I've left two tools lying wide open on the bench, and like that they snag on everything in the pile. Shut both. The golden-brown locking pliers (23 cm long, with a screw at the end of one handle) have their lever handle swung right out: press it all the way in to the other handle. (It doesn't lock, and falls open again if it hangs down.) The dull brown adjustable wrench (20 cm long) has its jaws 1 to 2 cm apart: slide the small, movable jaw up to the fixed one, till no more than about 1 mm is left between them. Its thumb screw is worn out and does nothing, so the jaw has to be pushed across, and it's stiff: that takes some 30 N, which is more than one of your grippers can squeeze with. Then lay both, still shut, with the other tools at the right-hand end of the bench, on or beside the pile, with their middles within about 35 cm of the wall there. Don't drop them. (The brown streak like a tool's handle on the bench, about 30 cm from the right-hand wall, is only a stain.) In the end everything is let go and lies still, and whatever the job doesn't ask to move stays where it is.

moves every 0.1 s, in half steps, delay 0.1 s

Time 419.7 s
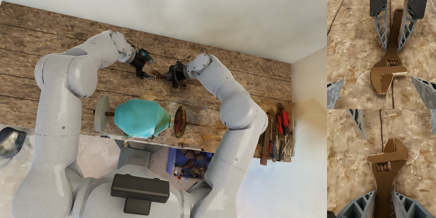C576 R535714334444582510518501598019e578613267 L520708341571570496494500400081e457609289

R500438506 L465424501
R502426510 L465420501
R502448508 L478450502
R502476508 L490480502
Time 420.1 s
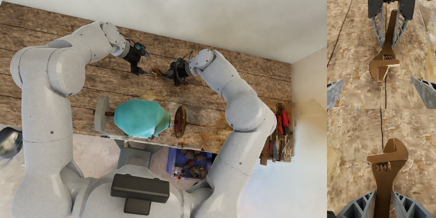C576 R535705334444582510518501598019e579607265 L514694341571570496494500400081e453599286

R501494504 L497500497
R501494504
R501496504
R499496504
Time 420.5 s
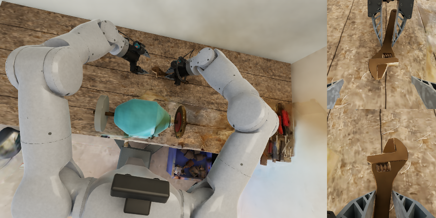C576 R535703334444582510518500598019e579606265 L514693340571570496494500400081e452597286

R499496504
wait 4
R531498509500510500490e511498495
R616498532500538500490e538496480
R736498549501574498490e574496456
